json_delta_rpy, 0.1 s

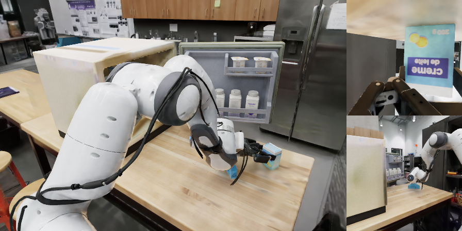R 710 -288 64, 54 -78 -31, 82 57 -1, 65. Camera -130 -322 622, 78 44 -44, 47 -88 -4

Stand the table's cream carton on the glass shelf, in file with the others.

{"arm": {"position": {"x": 0.0, "y": 4.0, "z": 19.3}, "rotation": {"roll": 0.7, "pitch": 0.5, "yaw": 0.3}, "grip": 0.29}}
